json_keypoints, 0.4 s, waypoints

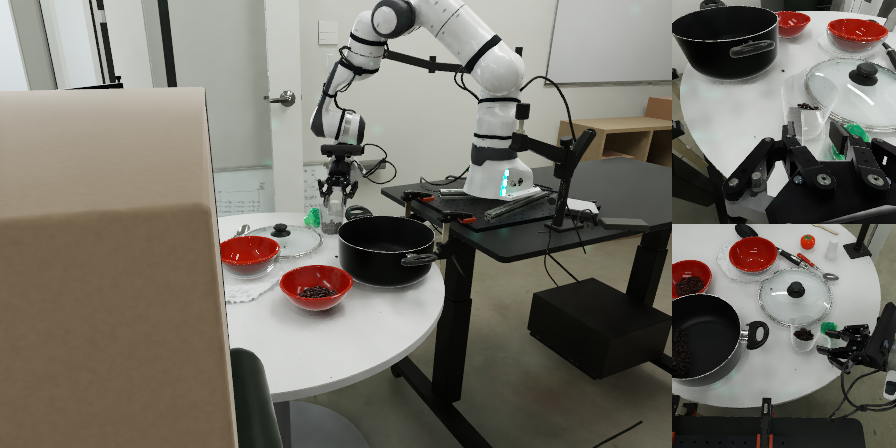R 377 -263 75, 44 73 -52, 86 -52 0, 47. Camera 932 1039 552, -37 -86 -36, -92 39 0
{"arm": {"points": [323.8, -350.5, 136.4, 348.4, -245.3, 74.5, 405.5, -279.7, 74.6]}}

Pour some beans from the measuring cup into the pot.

{"arm": {"points": [324.1, -347.7, 138.2, 365.3, -253.5, 74.9, 387.9, -267.1, 74.9]}}
